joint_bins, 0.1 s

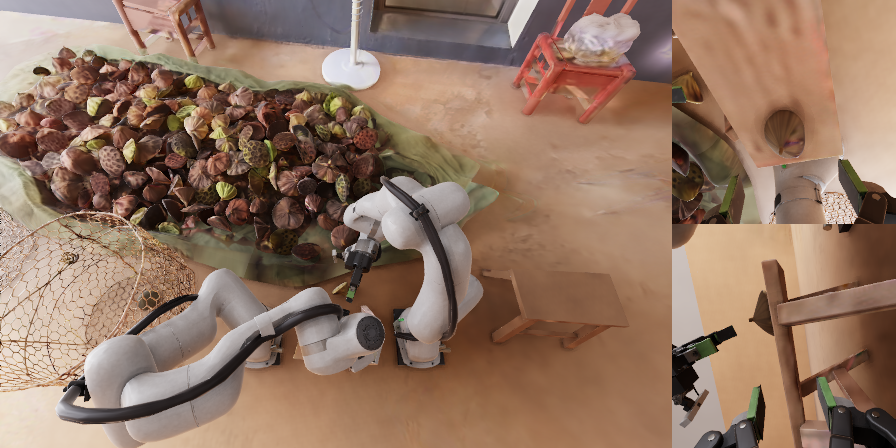R joints 38 23 -10 -145 50 79 -81, 69 -35 165, -94 34 1, -1 0 -100, 52. L joints -46 -57 -51 -150 -31 91 35, -69 34 265, 11 25 -96, -96 26 -5, 88. Camera -195 33 1257, 46 -2 -89, 0 -100 2

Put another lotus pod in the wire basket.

128 128 128 128 128 128 128 152 129 128 126 126 127 130 123 254
